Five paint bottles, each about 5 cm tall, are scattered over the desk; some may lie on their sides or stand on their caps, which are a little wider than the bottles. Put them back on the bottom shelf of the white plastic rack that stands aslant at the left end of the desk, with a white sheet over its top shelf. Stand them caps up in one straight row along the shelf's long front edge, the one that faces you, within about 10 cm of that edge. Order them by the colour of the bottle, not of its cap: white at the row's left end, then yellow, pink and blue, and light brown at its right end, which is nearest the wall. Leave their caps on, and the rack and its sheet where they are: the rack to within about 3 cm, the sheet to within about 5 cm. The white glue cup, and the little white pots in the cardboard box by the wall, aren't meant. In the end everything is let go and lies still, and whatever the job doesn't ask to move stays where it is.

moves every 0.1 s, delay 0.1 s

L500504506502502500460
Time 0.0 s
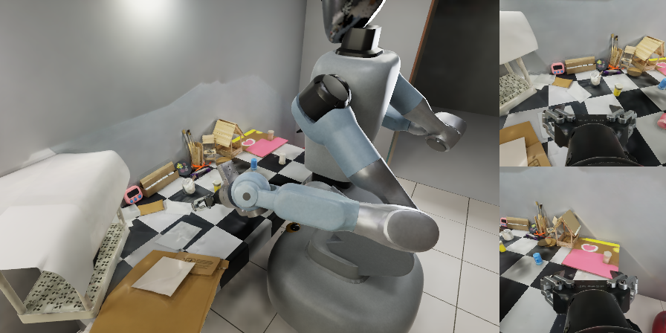C533 R556648577422557526531498595104e672612486 L463652443449559563577500563104e587614370

L501508511503504500460
L505515526504507500462e485496486
L509520538504509501481e480498484
L515525548503510501493
L516525553503509501500
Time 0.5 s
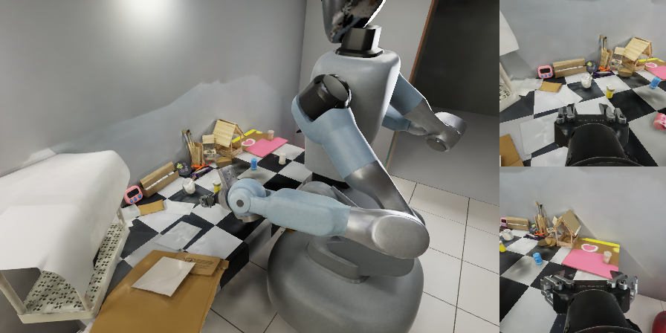C533 R556648577422557526531498595104e672612486 L466660457456554571585499553057e581615366

L516523557503509501500
L516523557502509502500e474518503
L512520549502507502500e475516504
L510519542501506501500
L503514528501503500500
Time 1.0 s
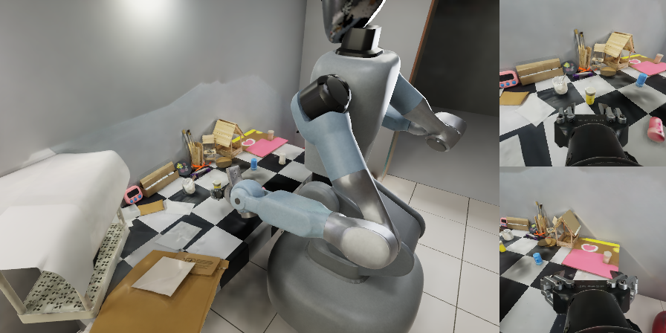C533 R556648577422557526531498595104e672612486 L471669481463551578590500543057e572622368

L498509517
L497505507
L500502503
hold
hold
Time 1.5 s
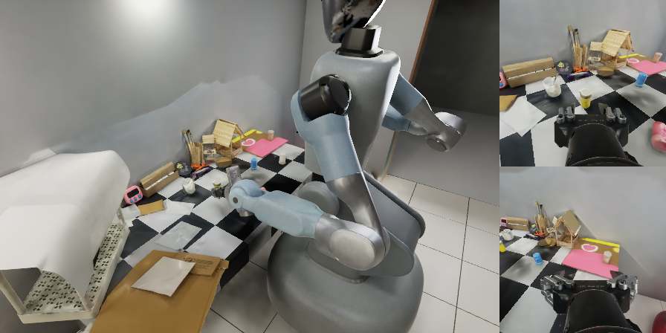C533 R556648577422557526531498595104e672612486 L471672487465550579591500541057e568627372

hold
R498501497500498500460 L497505508
R495502493501495500460 L494510515
R489506484502489500462e518485523 L492513520
R484510477502484499482e521483533 L492514522
R479514468501479497493 L493511518500500500489
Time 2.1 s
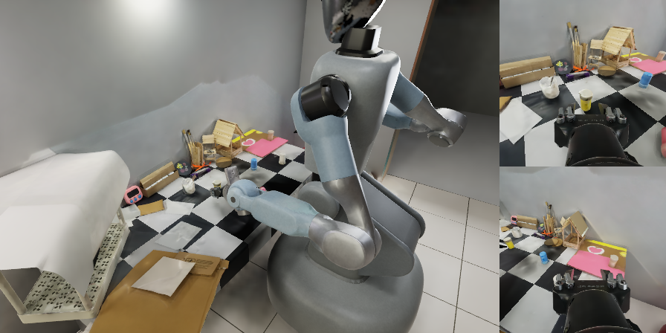C533 R553649572419556519520496598061e675610492 L469677493464550579591500541057e565630375

R474513463501476496500 L495508513500500500489e486506504
R472512462501475495500 L497504507500500500460e489502499
R471511461501475495500 L499502503500501500466
R472511460501474495500 L500501501500500500477
R474511459501474495500e483498575 L500501500500500500488
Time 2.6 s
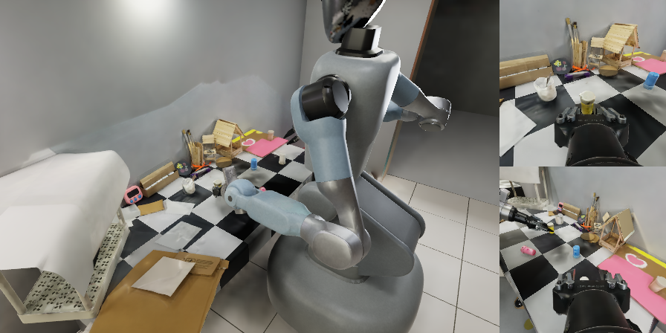C533 R540655552423562485476494597057e677608521 L467679497464550579591500541027e560633377

R475512460501474495500 L500492500500500500488
R476512459500473496500 L500483499499500500488
R477511462501474496500 L491473488500497500490
R478511464502474497500 L483469478501495500490
R479510464502474497500 L471479460500491501490e507489487
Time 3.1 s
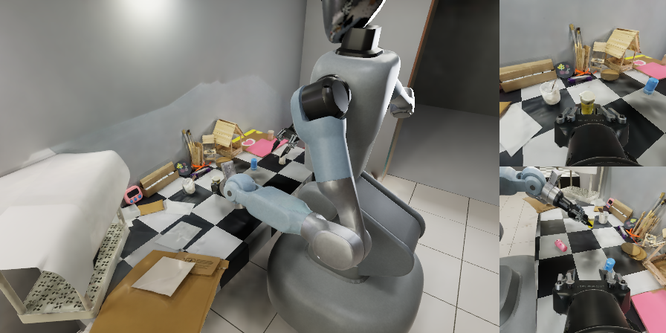C533 R528661531444568453433497575057e660610555 L465673494463551578590499544027e561632376

R479511465501474497500 L463488448499487501490
R478509465501474498500 L459496440499485501490
R480509466502474498500 L460496440500484501490
R482509468502476498500e435509520 L461498438500483500490
R483510471501478498500e438501519 L462497438501482500490
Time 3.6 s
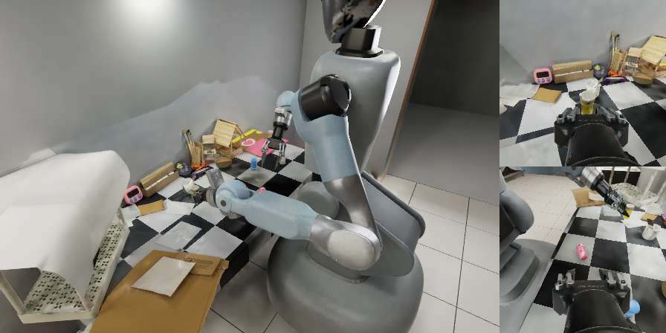C533 R518666509477572434405499532057e627621568 L445667465443550565575500566027e567629373

R488513478501484498500 L462496438501482501490e506495497
R490515481501490499500 L463497438500483500490e501495494
R495513487501495499500 L463498438499484500490
R498508491e490489512 L461496438499484501490
R499504497e495483517 L461496439499484501490
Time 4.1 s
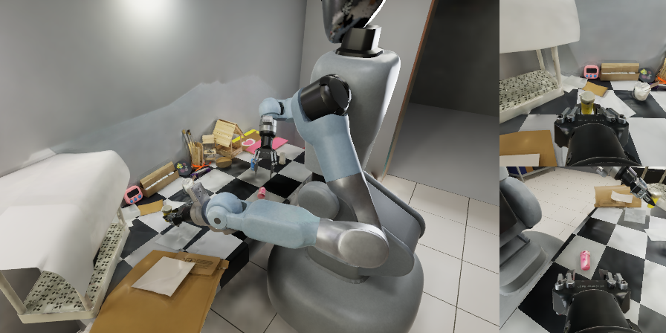C533 R514671500490572432401500515057e610623571 L428666437427549547554500584027e569628373

R501503503 L461496439500484501490e486501496
L462497439500483501490e484501494
L463498437499483500490
Re498489510 L463500440500483500490
Re497487511 L461500439500483500490
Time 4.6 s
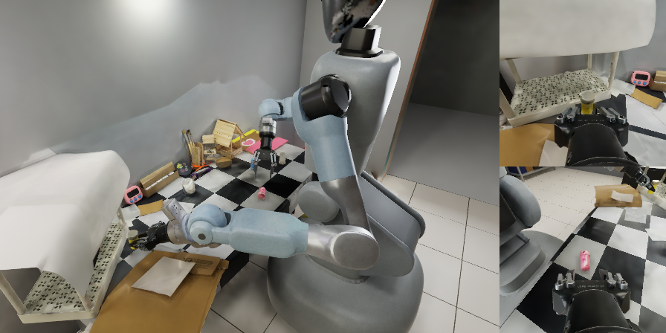C533 R514672500490573432401500515057e609619575 L410665405416549523527501596027e562630374

R501501502 L459505455501486499490e466505499
L455507468501490500490e459502495
L465508486500495500490
Re497489509 L478508495
Re497489509 L489504501e489496494
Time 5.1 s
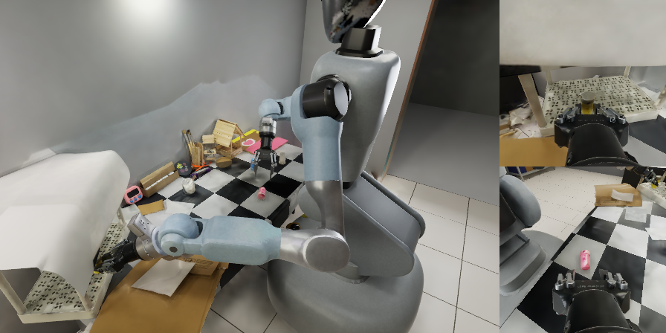C533 R514672500490573432401501515057e609616577 L391669388414550508509500600027e547633374

R501501502 L496500499e495495493
hold
hold
hold
hold
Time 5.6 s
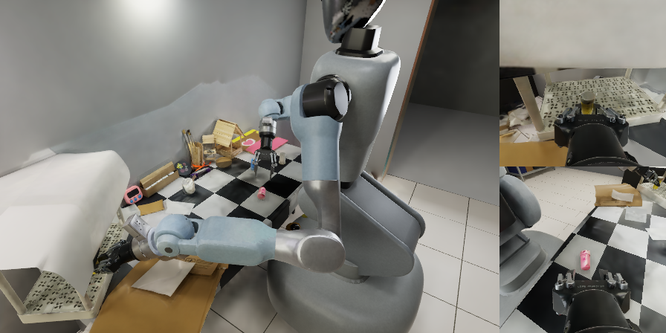C533 R514672500490573432401501515057e608614579 L389668388414550508509500600027e545632373

hold
hold
hold
R499506493500499500500 L499502500
R498512487500498500500 L498505499
R498518482 L499506499
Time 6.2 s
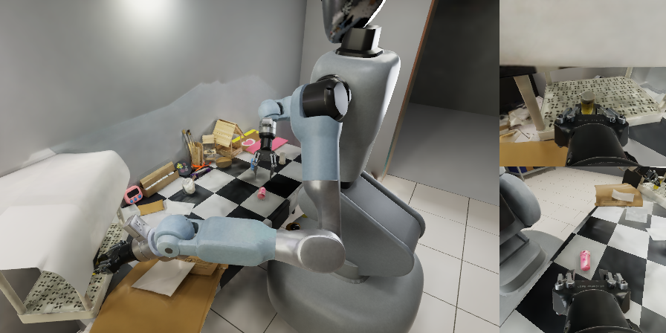C533 R514673499491573432401500514057e607614579 L389669387414550508509500600027e545632373

R499521482 L498504500e497491488
R500517485500499500490 L498501501500500500518e496489486
R500512490500500500490 L501502499499500499518
R499507495500500499461 L501502500499500500514
R500504497500500499466
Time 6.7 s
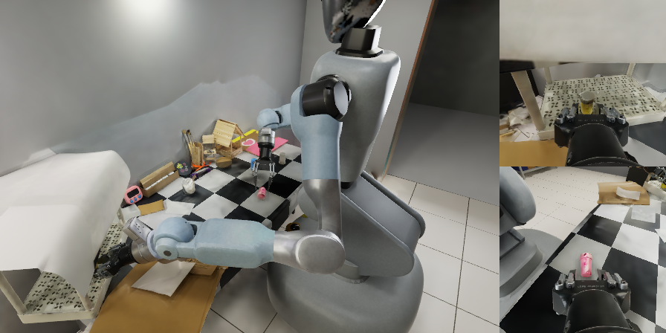C533 R513681491492573432401500512038e605618575 L389670387414550507509500600043e545629369

R499502500500500500476 L508498500e506490488
R500502501500500500489 L517495498e514487485
R500497501500501500489 L532489506502504500500
R500491501500501500489 L543482513504506500500
R496478500499501501490e499492507 L545478530508510500500
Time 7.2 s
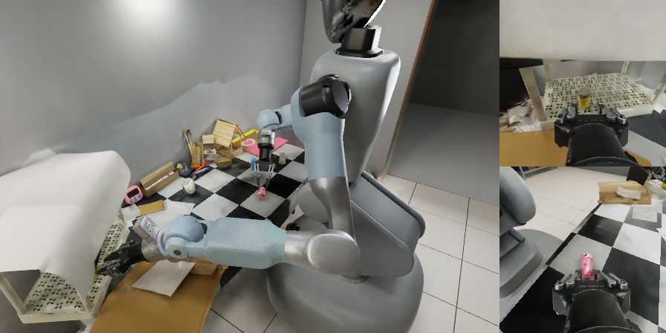C533 R513680491492573432401500513026e604619575 L398668389414550511512498599043e551625365

R492468499498502502490e498491507 L543476547512514499500
R480467500496507505490 L541476552513515498513e522475482
R471468499494511508490 L539477553513516498513e515473481
R462471501491515509490 L539478554512517497509
R457471502489517510490 L539478553512515497500
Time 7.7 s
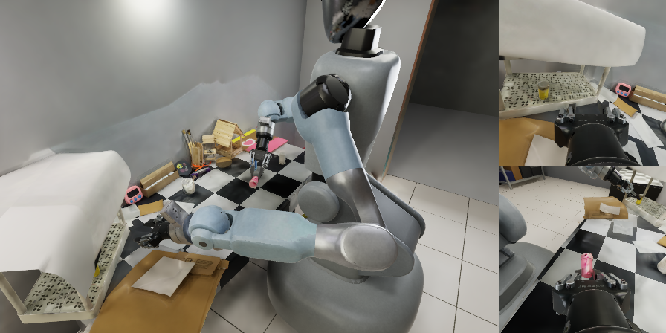C533 R504665491477566429403494525026e606618576 L419657414423546544536475590054e565615359

R456472504488518510490 L538477553512515497500
R457470504487518510490 L539478554512515496500e499478484
R457469505487517509490 L539478553512515494500e492476481
R457469506486517509490e504526471 L542479555512516492500
R457470506485517509490e502528466 L541478554512515492500
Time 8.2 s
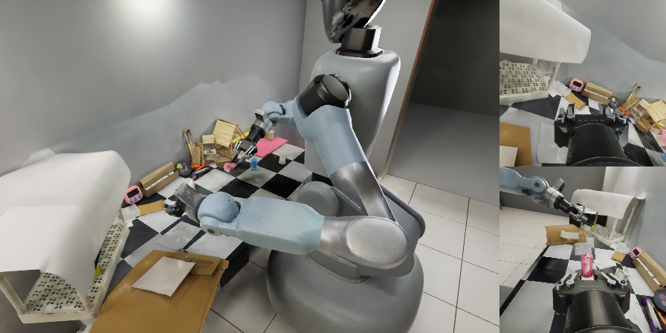C533 R481650493444543429419487557026e611626568 L439645441442538572554452569055e565607353

R460472505483517509490 L541475554512515492500e481485486
R467476500485513508490 L541473554512514491500e475481484
R476482495488510506490 L542477552510514490500
R484487495492506504490 L536482550507512491500
R492492494495503502490 L528484547506510494500e464493493
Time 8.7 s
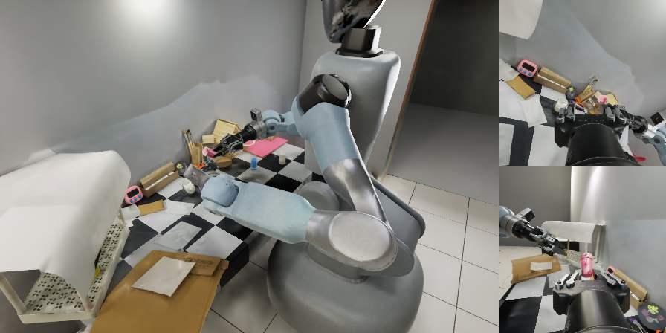C533 R463637492424517437436494577026e610637553 L460633471470528591558429541055e555602348

R495496499498502501490 L516490536504506497500e463486490
R499498500 L507500523501503498500
R499499501 L503502511
L500500504e492496498
Le495495498
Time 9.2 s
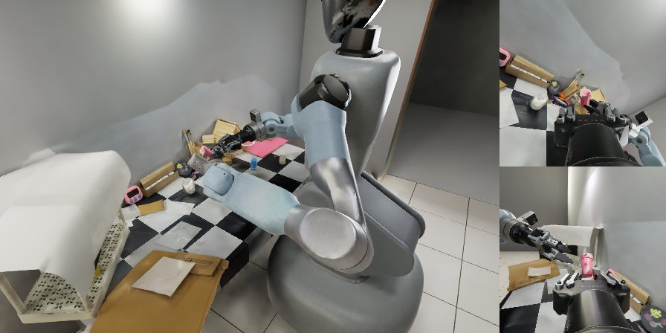C533 R462636492423515438437495578026e610638551 L464630482476525594558426535055e544600346

hold
hold
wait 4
L498503509
L496505519501500499500
L495504526e467503505
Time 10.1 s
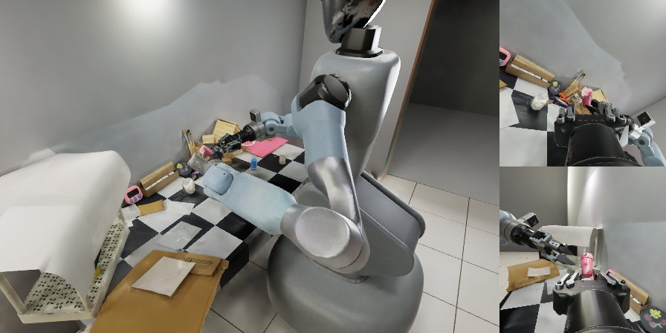C533 R462636492423515439437495578026e610638551 L464632484476526594557426535055e541600346

L494505528e464504507
L497505522500501500491
L497503516500501499491
L497501509500500500461
L499499505500500501465
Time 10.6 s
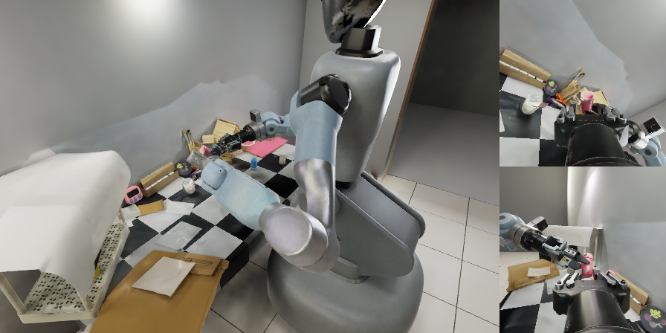C533 R462636492423515439437495578026e610638551 L461634494477526594556425534043e529603348

L500498502501500500476
L500498502501501500488
R501500500500500500519 L500498501501501500488
R501500500500500500519 L500498501500500500488
R504500502500500500515 L494497496
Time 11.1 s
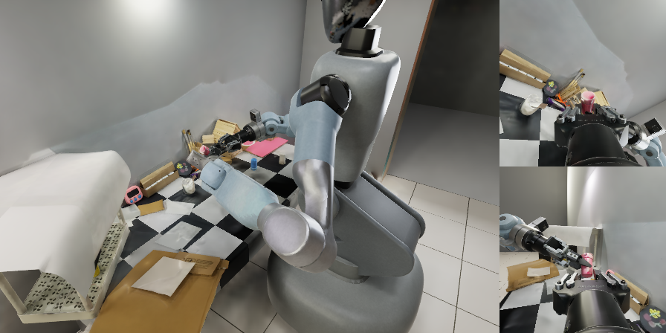C533 R462636492422515439438495578034e610638551 L461635494477526594556425534027e528603349

R507498505500500500505 L489496491
R516498512 L473502477497496502490
R522498518501499500500 L462508465494492503490
R528505526503498497500 L457515456489486504490e512487491
R530510532505496494500 L457521451485481504490e518491492
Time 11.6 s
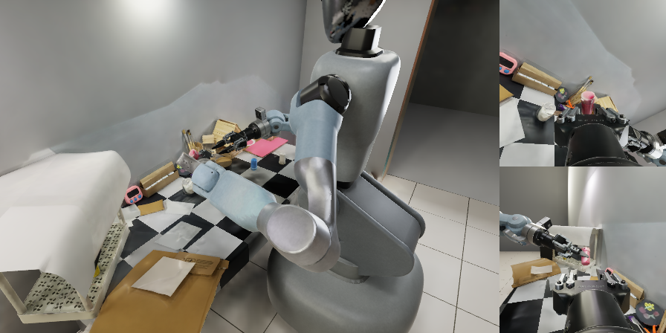C533 R469636498423516438436495577044e617635554 L449636484468530590555429543027e530600347

R530516536508495492512 L462520450485480504490
R528517537509495491512e515480522 L464519450485480505490
R528517536509496491508e514481519 L465518449485480505490
R527518537509496491500 L466517450485480504490
R528520537510496491500 L466517449485480504490
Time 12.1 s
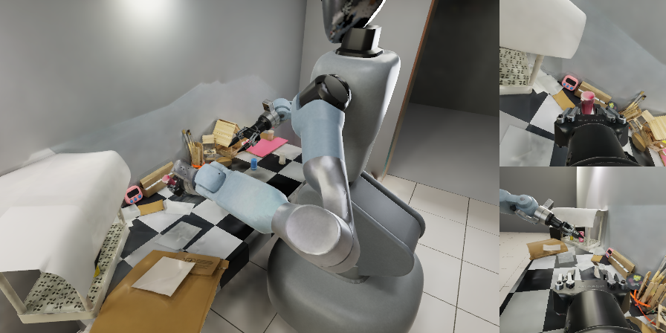C533 R485644515433535434429496570056e626625565 L429648456437549560536450579027e538599346

R527520539510497491500 L466516450486481504490e500514507
R528520538509497490500 L467517449486481504490e497517509
R528520538509496490500 L467518447486481504490
R528521538509496490500 L468517447486481504490
R528521537509496490500e505485510 L468518445485480504490
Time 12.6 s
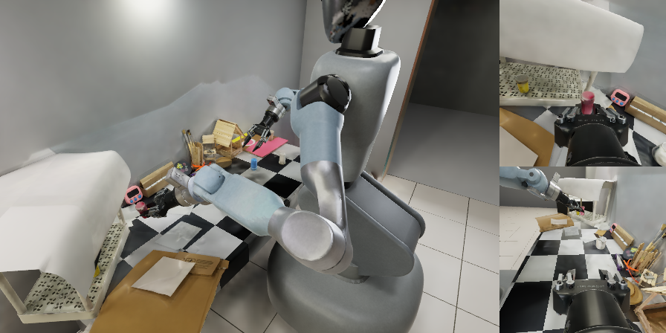C533 R499654533446556437423497564056e631613575 L413656428419555519507477597027e535605349

R525518532508497491500e503489507 L466517446486480504490
R520515529507498493500 L465518448487481503490e479526522
R513515520505498495500 L462516459490486502490e479524522
R508517510504498496500 L462516471494491501490
R503514501502499497500 L470510481497495501490
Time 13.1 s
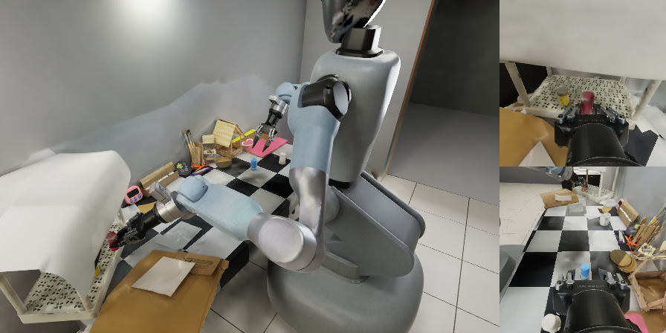C533 R509663546457569442419499559056e632608578 L396665403416551482478498597027e526614356

R499510497 L480507489
R498506498 L490502496
R499503500 L496500498
L498499501
hold
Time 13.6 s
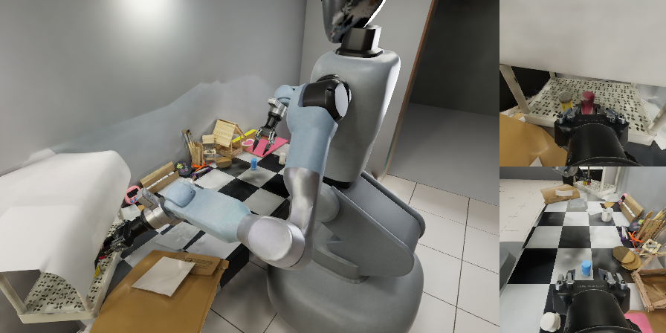C533 R509666545459571442419500559056e630609578 L389667399416550478474500597027e521616359

hold
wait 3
R496506495 L499503499
R492512489 L499506498
R490516484 L500507498
R489518484 L500506499
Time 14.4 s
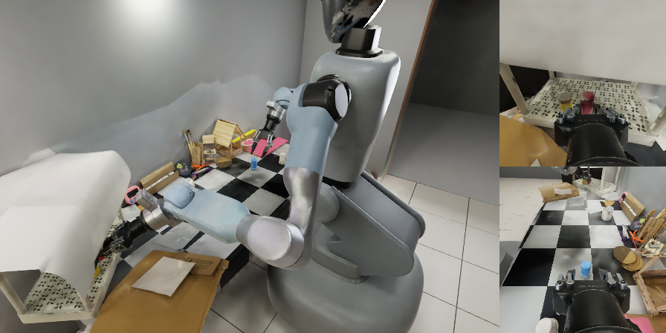C533 R507669543459571443419500559056e629611577 L388668399416550478475500597027e521616360

R492515487500500500491 L500503500500500499518
R495510491500500500491 L501501500500500499518
R498506496500500499461 L500500500500499500514
R500504497500500499466
R500501499500500500477 L504500501
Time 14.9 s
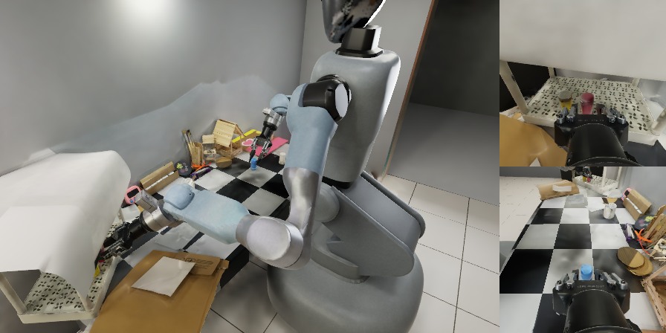C533 R504675538459571443419500559032e625615575 L388669399416550478475500597043e521616360

R500500500500500500489 L508499500
R500492500500500500489 L517495504
R500484499500500501489 L524492507
R496473496505496506490 L532490517503504500500
R492468493510493511490 L535487523506508499500
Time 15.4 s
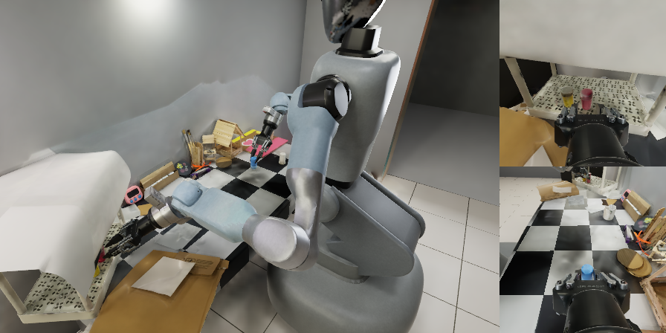C533 R504671538458572444418497558027e626614576 L397667402416550480476499597043e526614357

R484471487516489518490 L534485529509511498513
R481479483520486522490 L532483533510513498513e530488487
R481484476521484524490 L530483534510514497509e530489489
R481486475521483524490e503507493 L529484534511514497500
R483487474521483523490e503509492 L528482534511514497500
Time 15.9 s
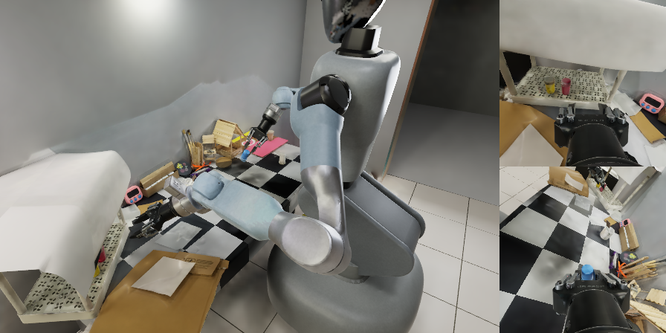C533 R494661533443570458418453532027e627612577 L411660418417555506496483599055e538609351

R482486474521484524490 L530484533510514497500
R484487475521485524490 L528483533510514498500
R484488474521485523490 L529484533510514497500
R485487474522485523490 L529484532510514497500
R484486474522485523490 L529483532511514497500e517494498
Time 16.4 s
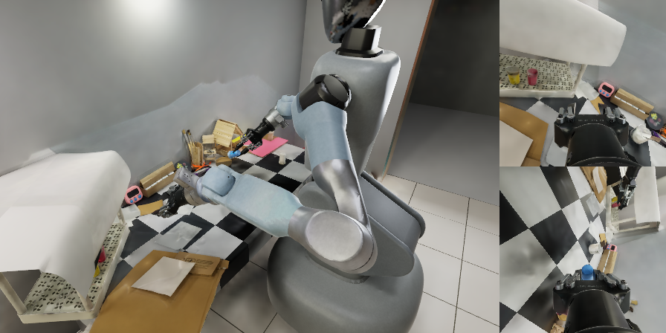C533 R483654523424556467446417484027e627616574 L426652437426555539521464591055e548601347

R485487474522485522490 L529484531511514497500e514495498
R484487475522485522490e493511493 L529483530511513497500
R484488476523485522490e492510494 L529484530510513497500
R485491477522486521490 L530483530510514497500
R485491477523486521490 L531482530511514497500
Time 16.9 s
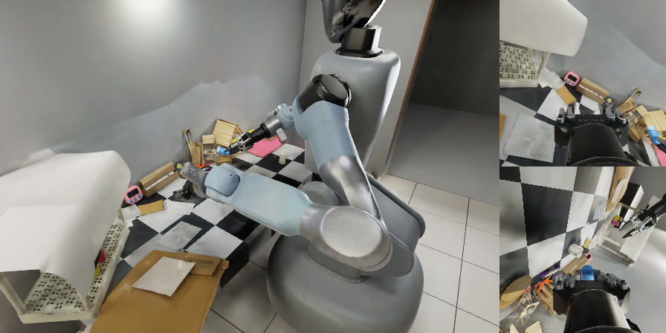C533 R474647511413535464494421439027e624619572 L441643454442547567540445573055e552598345

R484490479523486522490 L530482529511514498500e491484492
R485489479523486522490 L531483528510514498500e486482491
R485490481523486522490 L531485526509514497500
R485489481523486522490 L529486526509513497500
R485491482523486522490 L526488526509512498500
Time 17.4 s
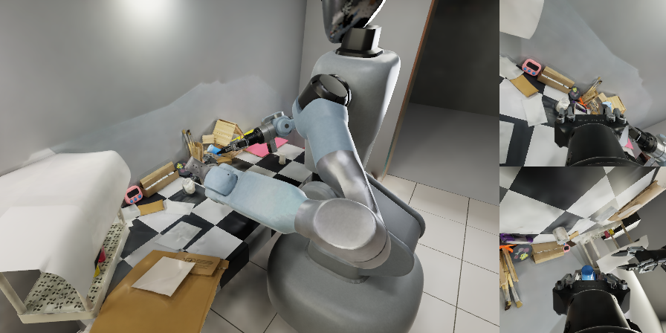C533 R467640499414515451540461417027e614620573 L457633470464534587554431548055e548592343

R487492484520488520490 L518492524507509499500e477495498
R488494487517490517490e479502499 L510497522504506499500e474495499
R492496492511493512490e486503498 L505501516501503499500
R494497497506496507490 L501502511
R496499500503499503490 L500501505
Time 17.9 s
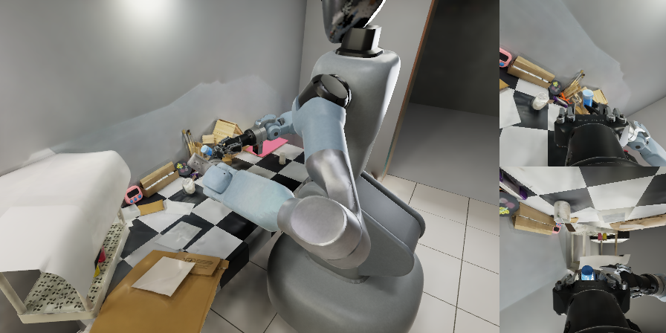C533 R462636491421505438562502421027e604620574 L464630481476526593558426536055e539591342

hold
hold
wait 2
L498501510
L497503519501501500500
L496505525
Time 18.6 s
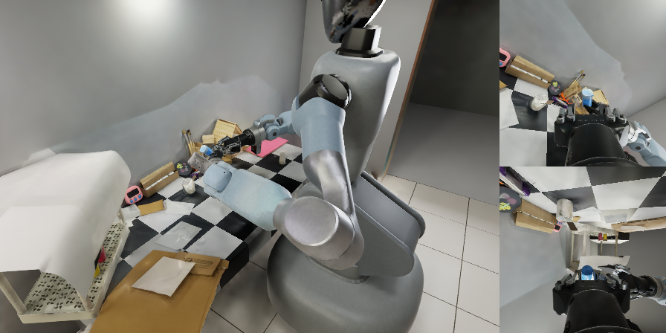C533 R461636491422505438562504422027e603620574 L464631484476526594558426535055e536593343

L494508526
L496505520500500500491
L497504514500500500491
L497503507500500500461
L498502503500500500466
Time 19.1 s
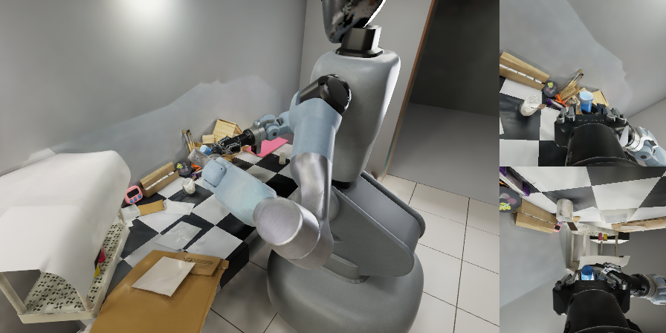C533 R461636491422505438562504422027e603620574 L462633494477526594558426534043e525596346

L498501501500500500476
L501499501500500500488
R501501500500499500519 L501499500500500500488
R501500500500499500519 L501499501500500500488
R507499506500500500515 L497498498
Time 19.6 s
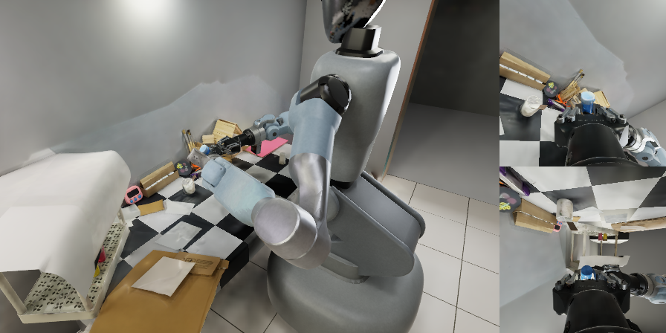C533 R461636491422505438562505422035e604620574 L461634494476526594558426535027e524597347

R513499511 L492498494
R526501527500500499500 L481501485498498500490
R536501539501500498500 L473503478497496501490
R538505553502501497500 L465509471493490503490
R537506554501501497500 L461515466490485503490
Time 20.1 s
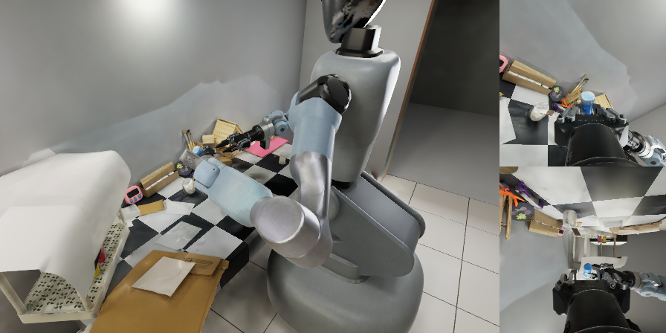C533 R475637506422508438562503422044e618611579 L451634486470530591556429542027e526596346

R535509558502503496512 L464518465488482504490e520507499
R534511559503503495512 L466520464487481504490e518510501
R534511559503503496509e535472502 L469518465487480504490
R534512561503504496500e532474500 L468517464487480504490
R535513561503504495500 L471517465488482503490
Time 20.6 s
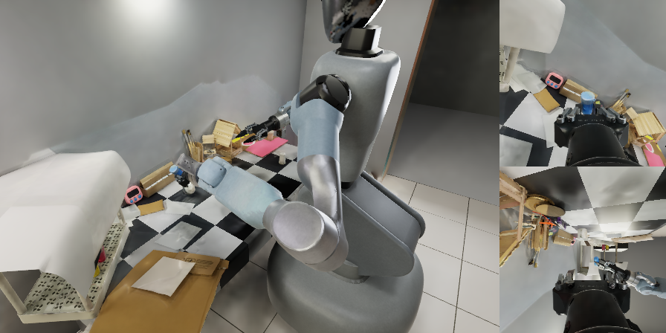C533 R493642536420516442559502419056e636595583 L433645467439546565539447575027e531598346

R536512561503504495500 L469517464488482503490
R537511561503504495500 L470516463488482502490
R538511561504505494500 L471517462488482502490e492518511
R537509561505505494500 L470516461488482503490e491520513
R538507560504505494500 L471517460488482502490
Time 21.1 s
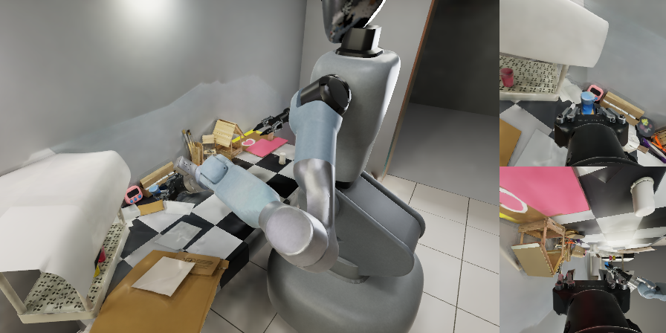C533 R510647562419526448554501416056e647581584 L419652448422553533516466593027e528603349

R538507561504506493500 L471516459488482502490
R538508562504506493500 L471515458488481502490
R536511561504505494500e508492496 L471515458487481502490
R536515562504506493500e505499497 L471515459487481502490e485531530
R534524561503506493500 L469515463489483501490e487530531
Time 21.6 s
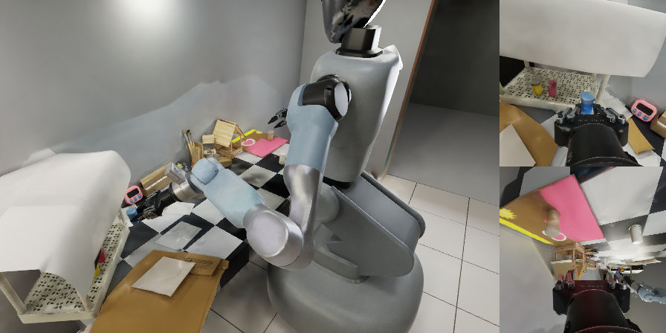C533 R528651592418538456547501412056e652573582 L405660426415553492484488598027e520613358

R533530559503505493500 L467516466491486500490
R522535549503505493500 L467512473493491501490
R512535540503504494500 L472512481496495500490
R501526521501502497500 L481509489498497499490e495508512
R495517510 L488505493e499507509
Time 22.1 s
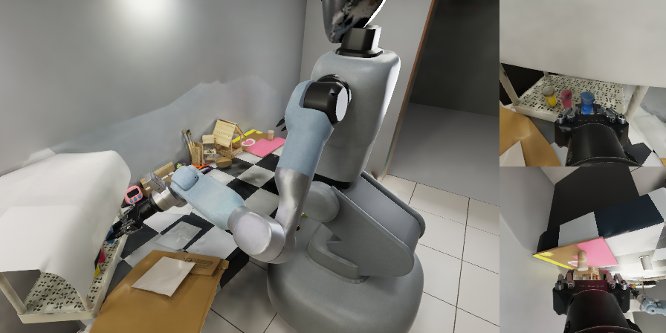C533 R539667614421549464542500409056e648581583 L390666413418550471467500594027e513621368

R496507503 L494502497
R499502501 L497500497
R501500502
R501500502
hold
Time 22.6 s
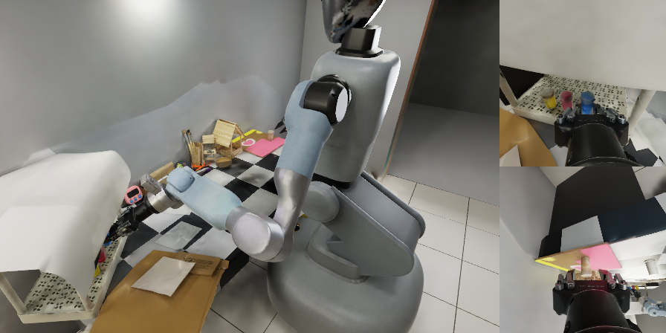C533 R537670615421549464541500409056e646585583 L388667412419550470466501594027e513623370

hold
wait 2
R493505497 L499504499
R486509493 L499507499
R479511489 L499508498
R477512488 L500507499
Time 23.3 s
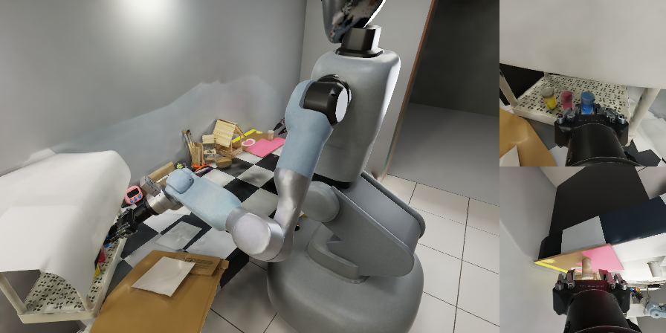C533 R533673614421550465540500409056e644587583 L387669411419550470466501594027e513623371

R481509490500500501490 L500504500500500500518
R487506493500500500490 L501502501500500500518
R494503497500500500461 L501501501500500500514
R495500497500500501466 L500501500
R497500498500500501477 L504500502
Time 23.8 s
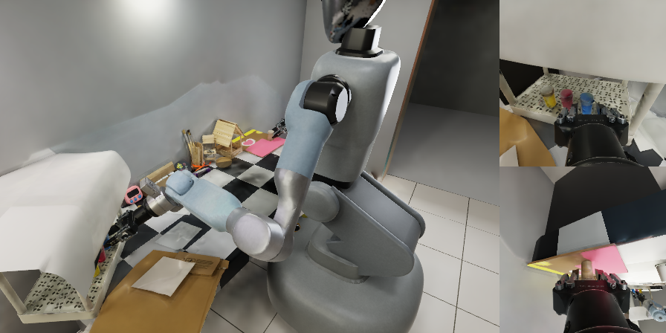C533 R528676611421550465540500408033e642590583 L387669411419550470466501594043e513623371

R498500498500500500488 L508499503
R499492497500499500488 L517496506
R499484497500499500488 L524494508500501500500
R492476486500497501490 L532494516501507500500e525499487
R484472475499495501490 L537494521501513500500e530492478
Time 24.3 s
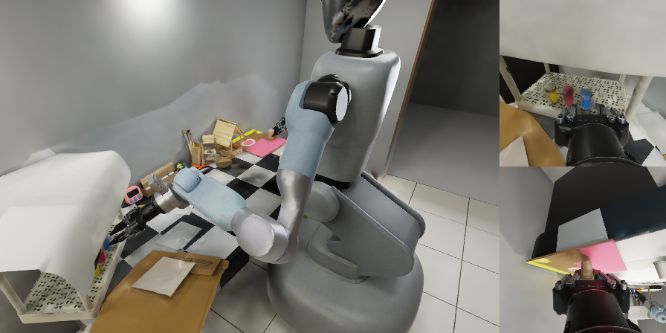C533 R528672610422551464541500409027e643589583 L395667415417550473469500595043e518621366

R473480455499492501490 L539500524502520499513
R468488444499490501490 L536502524501524499513
R465496434498489501490 L536504520500525499509
R466500435499489501490 L535505520500525499500
R467500435499489501490 L535505519499525500500
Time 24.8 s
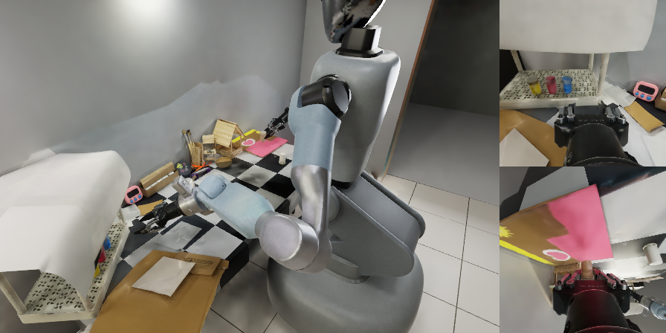C533 R515668587428551453554498416027e641589584 L411667427414550507506497600055e528608352

R468498435499490501490e484524497 L535505520499526500500e513461478
R469497435499491502490e483526495 L535506519498525500500e511464482
R468495435498491502490 L534505517498524501500
R469496436498491502490 L534505518498525500500
R469496436499491502490 L534507516498525500500
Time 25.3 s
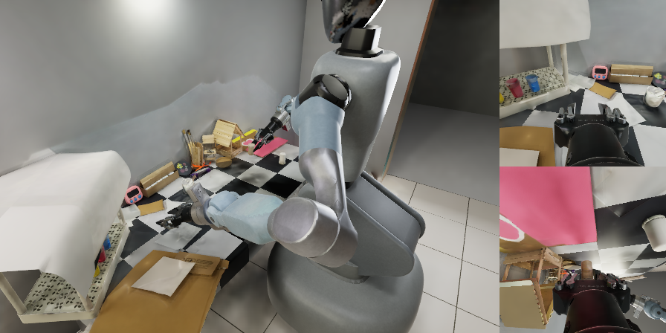C533 R500669555436550441567497426027e631601582 L428668440425549545551499586055e532589342

R470498437499491501490 L533506514498525500500
R469498437499490501490 L534506514497525500500
R468499438500490501490 L533504513498524500500e493484498
R469501438500490500490 L534503514499524500500e491488500
R470501439500491500490 L534501512499524500500
